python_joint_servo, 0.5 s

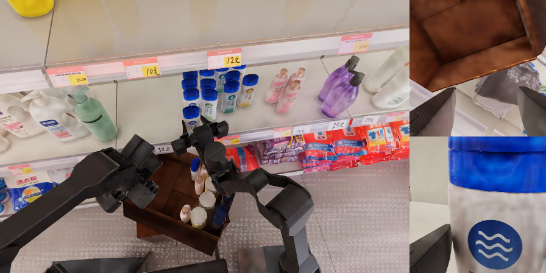R joints 35 121 49 70 14 0, 454 -46 111, 93 36 -3, 36 -93 1, 51. L joints -39 93 70 -57 -8 100, 266 127 94, 21 1 -98, -65 74 -14, 38. Camera 56 -58 781, 45 -3 -89, -6 -100 1
right.servo_j([0.603, 2.107, 0.854, 1.220, 0.241, 0.002])
right.gripper.move(0.051)
left.servo_j([-0.683, 1.622, 1.216, -0.998, -0.142, 1.739])
left.gripper.move(0.038)

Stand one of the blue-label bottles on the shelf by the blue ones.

right.servo_j([0.575, 2.213, 1.019, 1.168, 0.212, 0.000])
right.gripper.move(0.040)
left.servo_j([-0.651, 1.616, 0.856, -0.430, -0.190, 2.586])
